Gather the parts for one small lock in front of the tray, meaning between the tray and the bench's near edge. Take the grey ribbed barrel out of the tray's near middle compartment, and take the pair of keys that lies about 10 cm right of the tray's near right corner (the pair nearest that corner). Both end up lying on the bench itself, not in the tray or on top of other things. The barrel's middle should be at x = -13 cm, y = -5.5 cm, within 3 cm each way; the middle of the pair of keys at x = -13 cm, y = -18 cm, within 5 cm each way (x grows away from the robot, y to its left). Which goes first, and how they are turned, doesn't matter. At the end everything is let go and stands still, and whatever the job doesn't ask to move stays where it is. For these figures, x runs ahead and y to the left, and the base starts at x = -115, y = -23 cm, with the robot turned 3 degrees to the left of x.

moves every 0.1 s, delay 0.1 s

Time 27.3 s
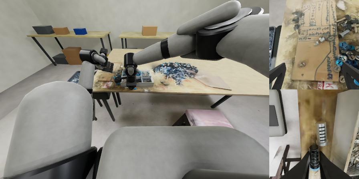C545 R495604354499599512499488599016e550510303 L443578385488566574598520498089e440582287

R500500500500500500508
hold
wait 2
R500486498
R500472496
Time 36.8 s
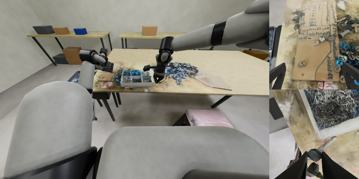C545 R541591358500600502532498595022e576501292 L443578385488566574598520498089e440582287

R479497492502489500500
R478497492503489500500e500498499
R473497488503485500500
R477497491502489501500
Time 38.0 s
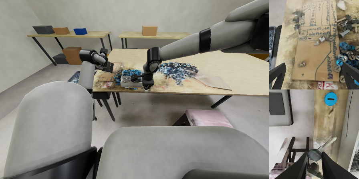C545 R521598348499600505500495600022e572503295 L443578385488566574598520498089e440582287

R498508509
R499508508
R499507507
R498506507
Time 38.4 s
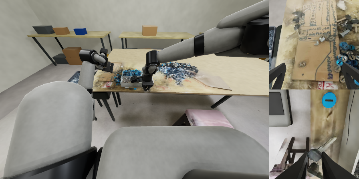C545 R521602350500600505500495600022e571505297 L443578385488566574598520498089e440582287

R497506508
R497506507
R498504506
R498501505
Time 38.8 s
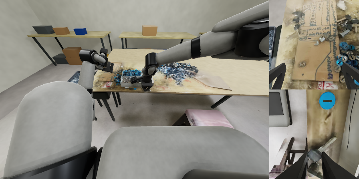C545 R521604351500600505500495600022e571507299 L443578385488566574598520498089e440582287

R498499505
R498499505
R498499505
R498499505
R498499505
R498499505
R498499505
R498499505
R498499505
R498499505
R498499505
R498499505
R498499505501499500514
R498499505501499500509
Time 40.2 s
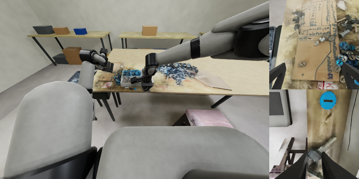C545 R521604351500600505500495600023e571507299 L443578385488566574598520498089e440582287

R498499504501499500505
R498500501
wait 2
R499489500
R500478500
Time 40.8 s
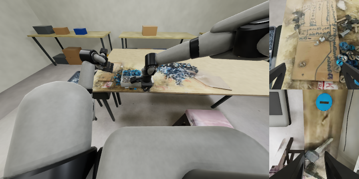C545 R520604352500600506499494600031e570507298 L443578385488566574598520498089e440582287

R500463499
R500454498
R499449498
R500450497
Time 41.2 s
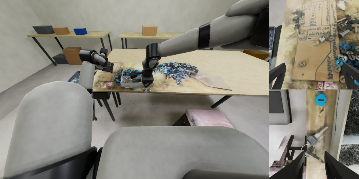C545 R521591352501600506498494600031e570500294 L443578385488566574598520498089e440582287

R500470497
R499488499e505498497
R500500497e505503501
R502502496
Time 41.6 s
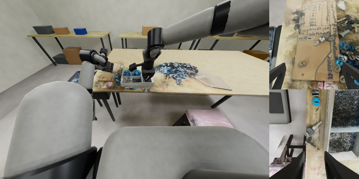C545 R519581352500600507498493600031e571494290 L443578385488566574598520498089e440582287

R502499498
R501499498
hold
hold
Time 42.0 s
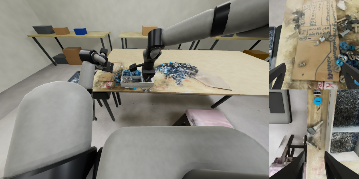C545 R520581351500600506498494600031e571495290 L443578385488566574598520498089e440582287

hold
hold
hold
hold
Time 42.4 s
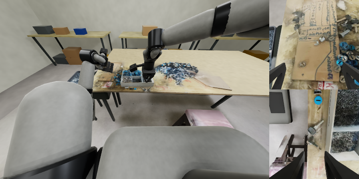C545 R520581351500600506498494600031e572495290 L443578385488566574598520498089e440582287

hold
hold
hold
hold
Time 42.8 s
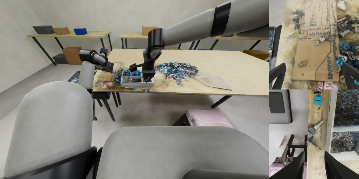C545 R520581351500600506498494600031e572495290 L443578385488566574598520498089e440582287

hold
hold
hold
hold
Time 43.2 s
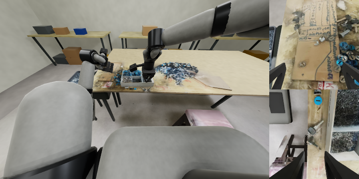C545 R520581351500600506498494600031e572495290 L443578385488566574598520498089e440582287

done
